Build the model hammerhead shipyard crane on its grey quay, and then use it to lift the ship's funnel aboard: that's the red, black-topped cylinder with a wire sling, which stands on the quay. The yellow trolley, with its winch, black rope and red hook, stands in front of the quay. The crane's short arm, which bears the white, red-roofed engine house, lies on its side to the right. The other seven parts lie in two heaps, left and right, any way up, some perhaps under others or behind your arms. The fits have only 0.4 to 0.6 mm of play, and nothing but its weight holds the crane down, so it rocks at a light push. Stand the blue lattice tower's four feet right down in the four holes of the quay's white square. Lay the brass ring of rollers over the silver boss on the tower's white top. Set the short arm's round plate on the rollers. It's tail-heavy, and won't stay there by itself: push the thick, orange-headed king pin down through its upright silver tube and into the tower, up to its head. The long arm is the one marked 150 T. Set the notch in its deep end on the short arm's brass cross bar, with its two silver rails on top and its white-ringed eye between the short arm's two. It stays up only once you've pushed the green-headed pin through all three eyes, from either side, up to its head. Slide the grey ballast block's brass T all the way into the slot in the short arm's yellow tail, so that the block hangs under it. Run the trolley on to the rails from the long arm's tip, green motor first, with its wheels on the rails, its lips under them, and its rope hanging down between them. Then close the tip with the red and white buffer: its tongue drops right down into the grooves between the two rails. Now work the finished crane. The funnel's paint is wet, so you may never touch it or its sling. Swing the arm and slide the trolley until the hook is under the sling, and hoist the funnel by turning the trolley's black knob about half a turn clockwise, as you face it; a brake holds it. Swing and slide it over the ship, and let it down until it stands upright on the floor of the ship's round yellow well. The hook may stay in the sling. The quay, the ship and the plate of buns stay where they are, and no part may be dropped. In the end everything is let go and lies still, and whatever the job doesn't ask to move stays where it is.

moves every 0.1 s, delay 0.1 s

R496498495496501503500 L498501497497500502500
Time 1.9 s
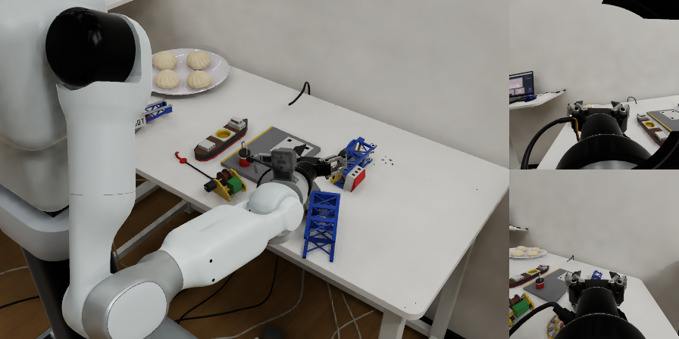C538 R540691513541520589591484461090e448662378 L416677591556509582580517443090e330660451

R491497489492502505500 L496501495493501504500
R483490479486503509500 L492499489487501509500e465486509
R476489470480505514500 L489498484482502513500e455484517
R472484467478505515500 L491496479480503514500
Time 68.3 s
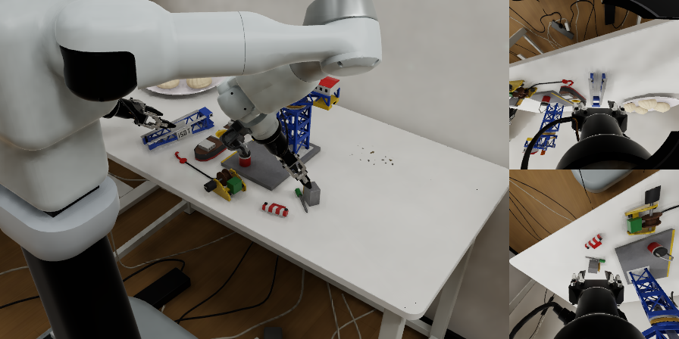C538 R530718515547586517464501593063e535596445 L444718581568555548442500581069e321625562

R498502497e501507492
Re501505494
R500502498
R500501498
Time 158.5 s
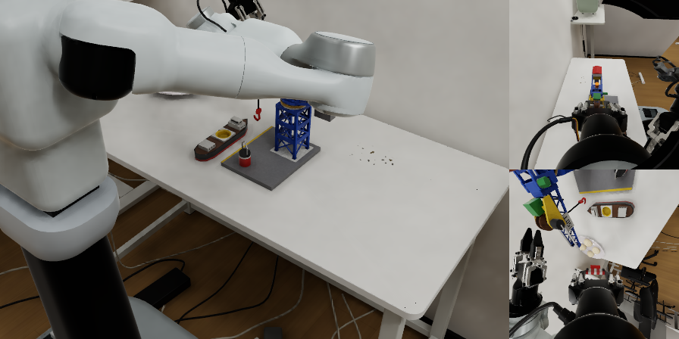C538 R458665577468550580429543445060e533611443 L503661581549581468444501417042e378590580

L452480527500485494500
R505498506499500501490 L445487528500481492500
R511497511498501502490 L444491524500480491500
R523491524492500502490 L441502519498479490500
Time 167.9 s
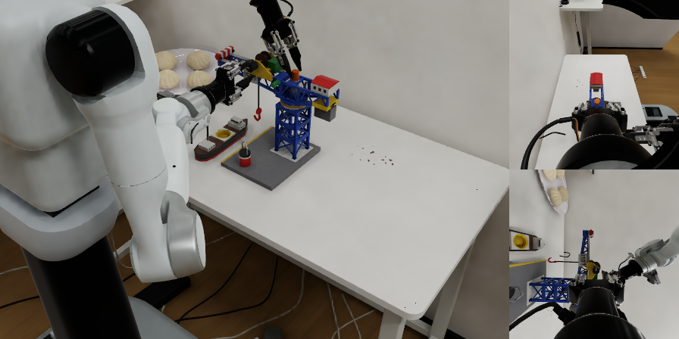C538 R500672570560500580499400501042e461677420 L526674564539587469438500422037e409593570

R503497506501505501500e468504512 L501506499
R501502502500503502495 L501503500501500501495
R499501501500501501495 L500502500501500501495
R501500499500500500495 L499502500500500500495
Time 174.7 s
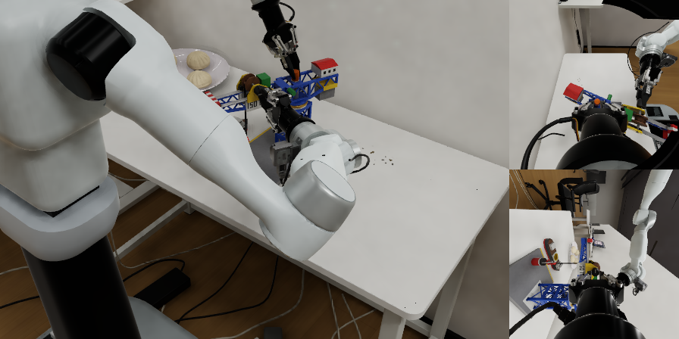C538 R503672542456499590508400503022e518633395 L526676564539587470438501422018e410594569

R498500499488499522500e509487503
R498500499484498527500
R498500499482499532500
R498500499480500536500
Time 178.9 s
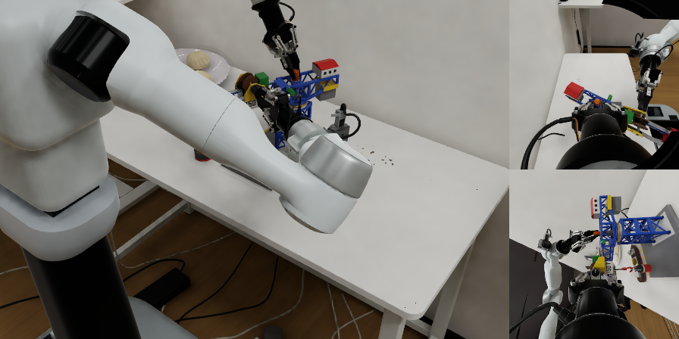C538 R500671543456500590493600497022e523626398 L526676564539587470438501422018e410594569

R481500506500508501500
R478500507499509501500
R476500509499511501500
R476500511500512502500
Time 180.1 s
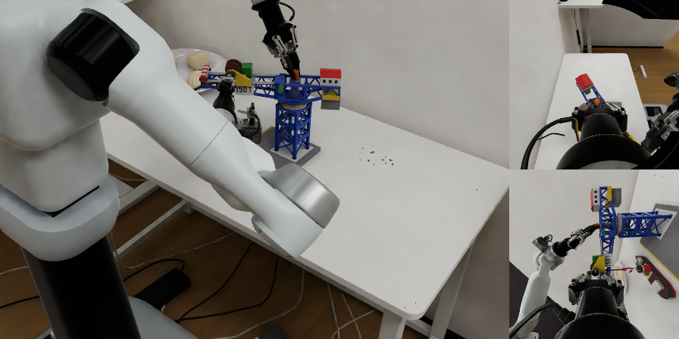C538 R484671561511501599493600500022e512647406 L526676564538587470438501422018e410594569

R484499516501508502500
R488499514501507502500
R491499511501505501500
R491499509501503501500e479518506
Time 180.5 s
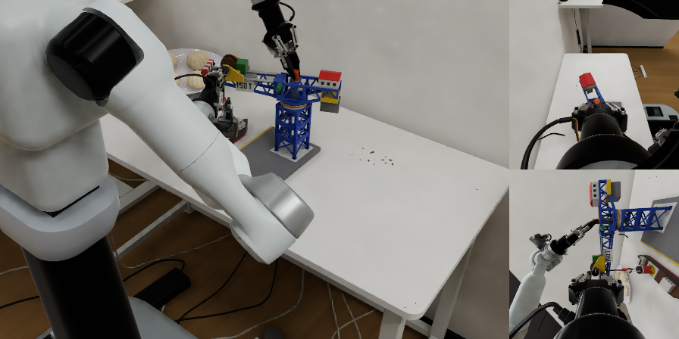C538 R481671567522500597492600502022e504657413 L526676564539587470438501422018e410594569

R494500506e480516500
R496500503500501501500
R498499501
R498499500
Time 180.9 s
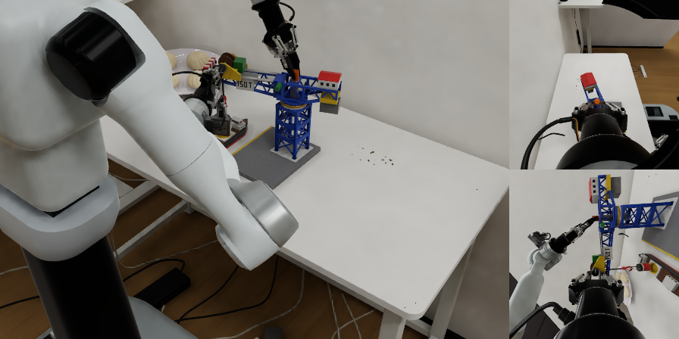C538 R480671568524500597492600501022e500660413 L526676564539587470438501422018e410594569

R498499499e495503498
R498499499e495503498
R498499500
R498499500
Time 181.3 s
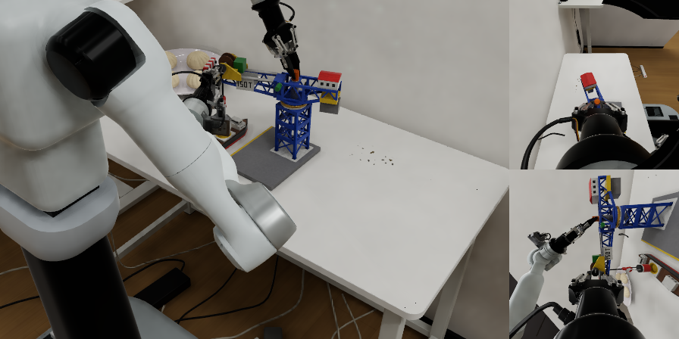C538 R480671568524500597492600502022e499661413 L526676564539587470438501422018e410594569

hold
hold
hold
hold
hold
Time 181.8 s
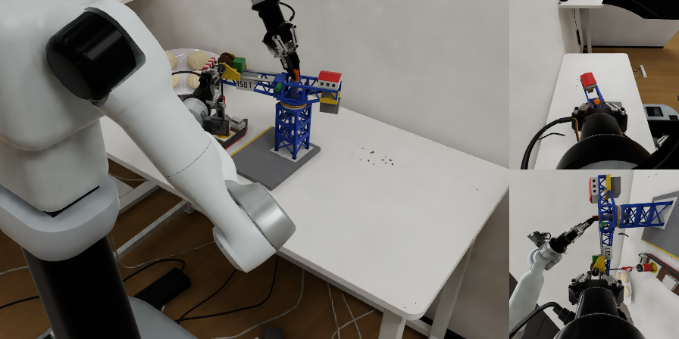C538 R480671568524500597492600501022e499661413 L526676564539587470438501422018e410594569

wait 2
R500500500499500497500
R500500500498500494500
R500499500497500486500e500500500
R501499500495500480500e500500499
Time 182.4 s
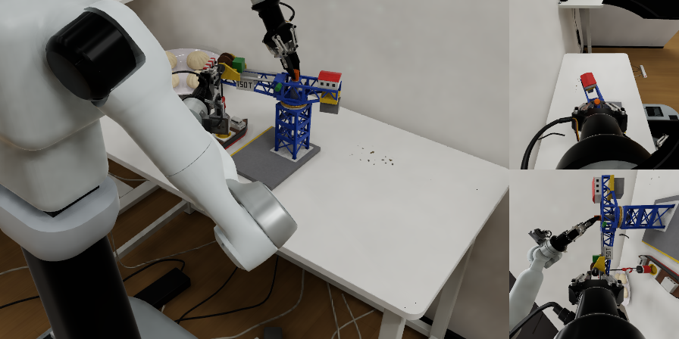C538 R479671568523501597507600498022e501660414 L526676564539587470438501422018e410594569

R502501499493500474500
R501500498491500469500
R501499499490499465500e512492505
R501498500491499464500e504497500
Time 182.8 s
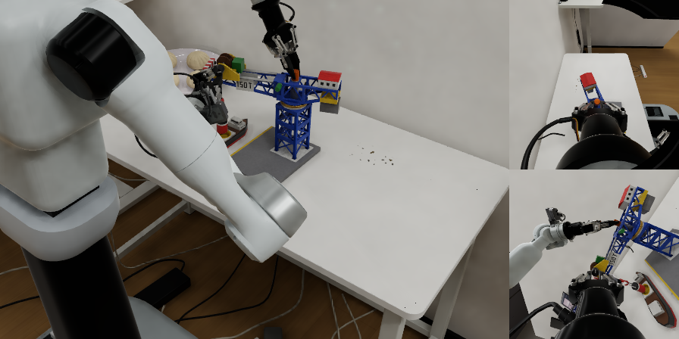C538 R479672568523503597552584485022e505657416 L526676564539587470438501422018e410594569

R503499499491500465500
R501500500491500465500
R501498500491500464500e505496505
R500498500491500464500e502499504
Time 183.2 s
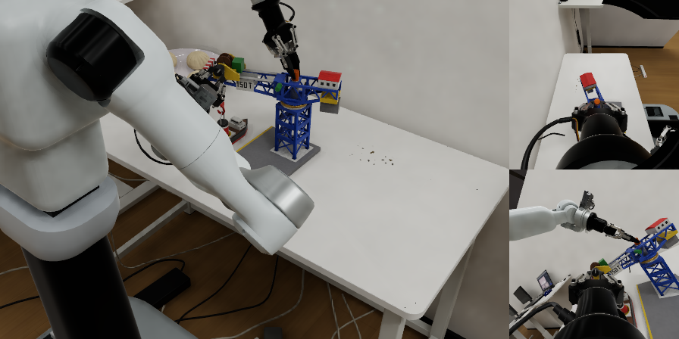C538 R479672568524504597584550477022e507656418 L526676564539587470438501422018e410594569

R501499500491500466500
R499499501491500465500
R500499501491500464500
R500499501491500464500
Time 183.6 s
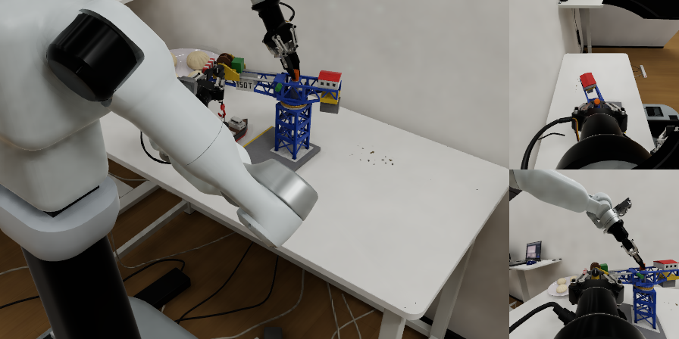C538 R479672568527504596596491474022e509654421 L526676564539587470438501422018e410594569

R500499501491499465500e505496508
R500499501491499465500e505496507
R501500500491500466500
R501499501491500466500
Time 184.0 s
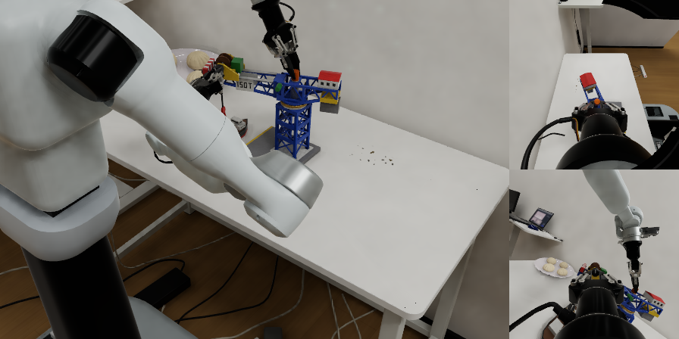C538 R479672567528503596578441479022e512651425 L526676564539587470438501422018e410594569

R500499501493500472500
R500499501494500477500
R500500501496500484500
R500499502498499490500
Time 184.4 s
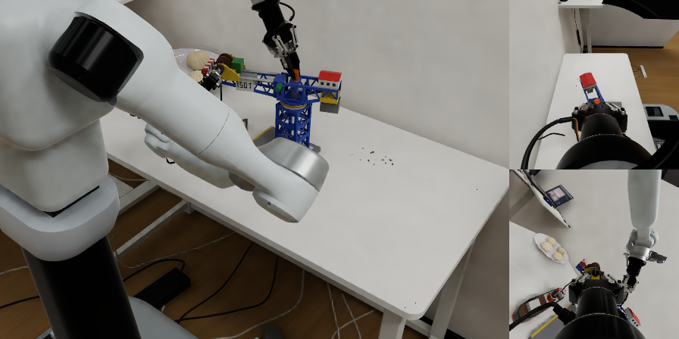C538 R479672568529503596557419485022e514649428 L526676564539587470438501422018e410594569

R500500501499499495500
hold
R502500500
R502500500
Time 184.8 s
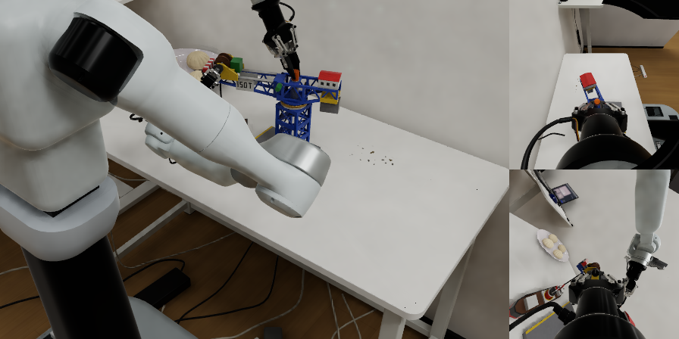C538 R479672568528502596555418486022e515648429 L526676564539587470438501422018e410594569

R502500500
hold
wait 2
R501500500500501500520 L500500500500500500519
R501500500500501500520 L500500500500500500519
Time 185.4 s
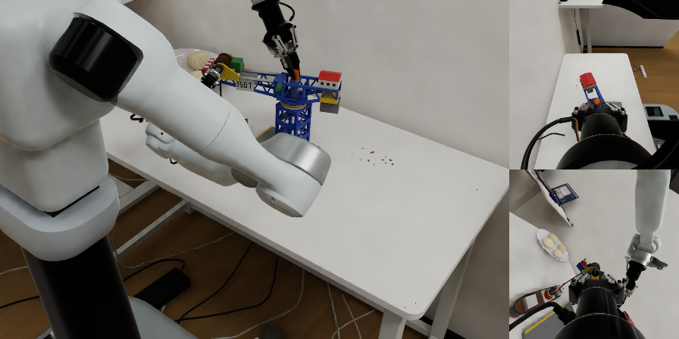C538 R479672568529502596555418485027e515648429 L526676564539587470438501422022e410594569

R499501500500500501514 L500500500500500500514
R499502500
hold
hold
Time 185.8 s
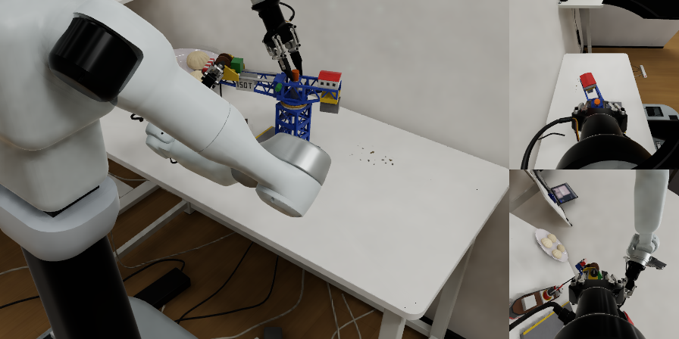C538 R480672568529502596555418485041e515648429 L526676564539587470438501422036e410594569

hold
R498500495 L498495502
R497500491 L496490504
R500500482 L491479508
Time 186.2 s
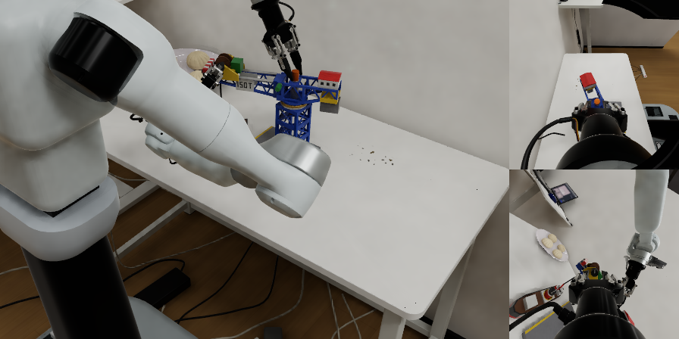C538 R479671566529502596556418485041e516647427 L525674565538587470438501422036e408591570

R504500476 L487471509
R514501473 L486465511
R521501473 L486465511
R522501479 L490472508
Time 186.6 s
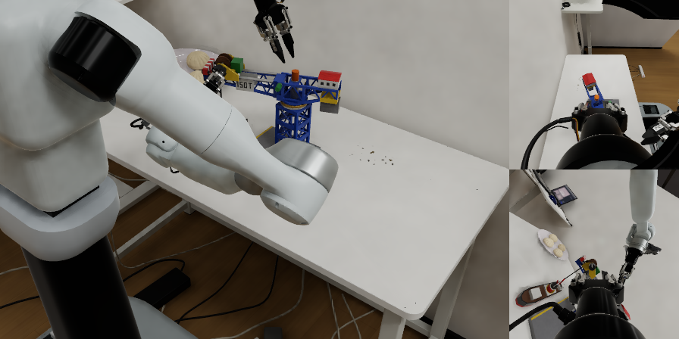C538 R483671557528502596556418485041e518644421 L520663569538587470438501422036e403587572

R517501485 L493480506
R508500492 L496491501
R502500496 L499497500
R499500499
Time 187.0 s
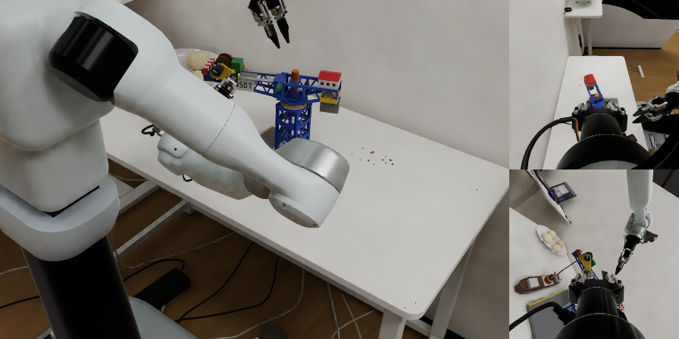C538 R487671554529502596555418485041e520640416 L518658571539587470438501422036e401583573

hold
hold
hold
hold
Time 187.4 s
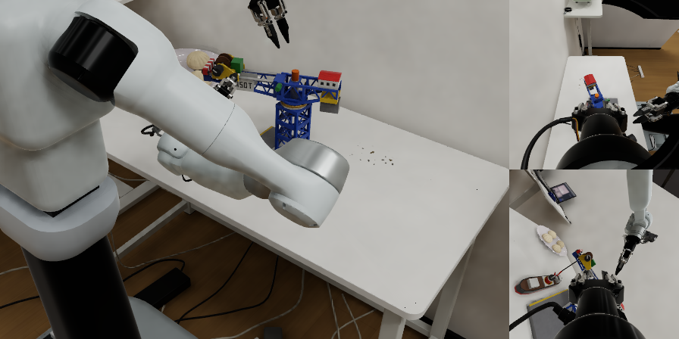C538 R487671553529502596555418485041e520640416 L518658571539587470438501422036e401583573

hold
hold
hold
hold
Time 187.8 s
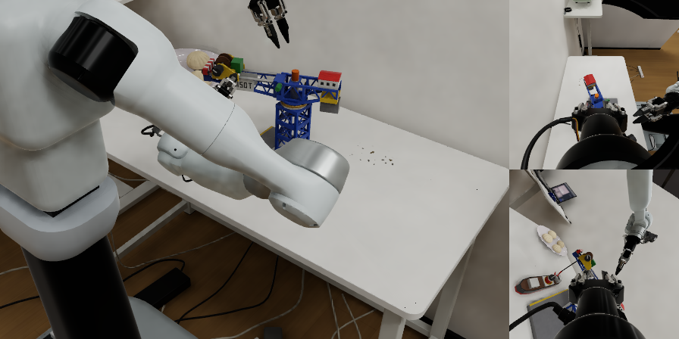C538 R487672553529502596555418485041e520640415 L518658571539587470438501422036e401583573

hold
hold
hold
hold
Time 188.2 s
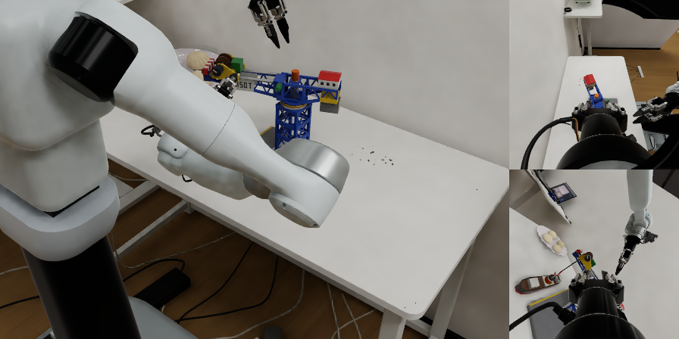C538 R487672553529502596555418485041e520640415 L518658570538587470438501422036e401583573

done
